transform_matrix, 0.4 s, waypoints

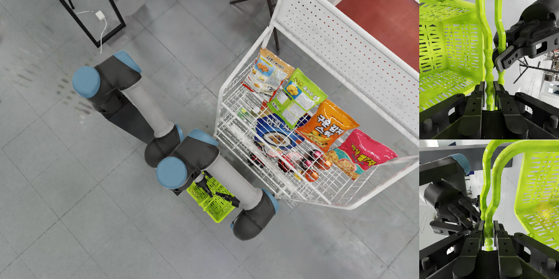R 68 -472 338, -42 88 -23, -1 -25 -97, 12. L 27 -436 340, -13 -82 -56, 0 -57 82, 12. Camera 80 -375 2031, 12 12 -99, 72 -69 0
right matrix: 0.906 -0.005 -0.422 0.068 0.407 -0.255 0.877 -0.472 -0.112 -0.967 -0.229 0.338; gripper: 0.012
left matrix: 0.991 -0.003 -0.131 0.027 -0.110 -0.567 -0.817 -0.436 -0.072 0.824 -0.562 0.340; gripper: 0.012

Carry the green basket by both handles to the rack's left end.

right matrix: 0.906 -0.005 -0.423 0.068 0.408 -0.254 0.877 -0.475 -0.112 -0.967 -0.228 0.385; gripper: 0.000
left matrix: 0.992 -0.002 -0.130 0.027 -0.109 -0.564 -0.818 -0.439 -0.071 0.826 -0.560 0.387; gripper: 0.000
